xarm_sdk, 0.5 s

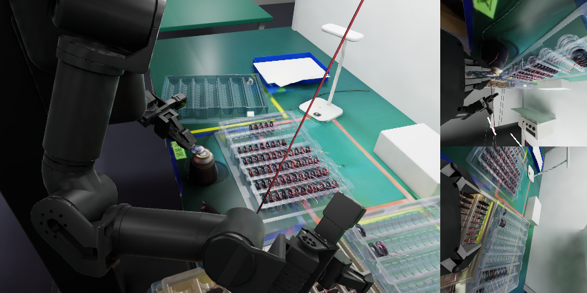R 357 -440 156, 75 29 -59, 37 -93 1, 107. L 152 46 107, 57 -76 -31, 19 -25 95, 16. Camera 26 -731 727, 21 75 -63, 96 -27 0
right.set_servo_cartesian([357.1, -440.4, 155.5, 178.7, -53.5, 23.0])
right.set_gripper_position(850)
left.set_servo_cartesian([152.2, 46.3, 106.7, 108.3, 0.3, 37.2])
left.set_gripper_position(124)

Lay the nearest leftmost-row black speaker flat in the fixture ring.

left.set_servo_cartesian([153.8, 42.8, 112.9, 111.9, 0.3, 37.2])
left.set_gripper_position(121)
